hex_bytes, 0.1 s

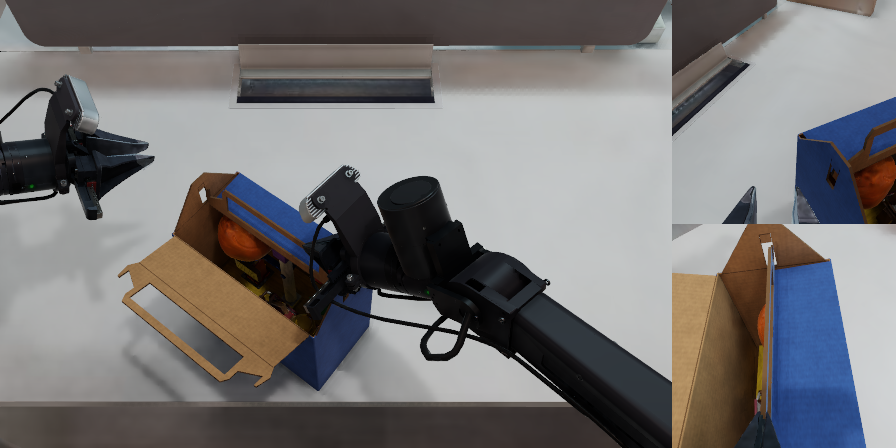R -30 622 358, -70 55 45, 61 13 78, 2. L -240 591 475, 83 35 43, 46 0 -89, 20. Camera 867, -1 85 53, 100 1 0

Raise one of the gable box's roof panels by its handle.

7FB7FA8078097F8801CCB800800800800800800C6F
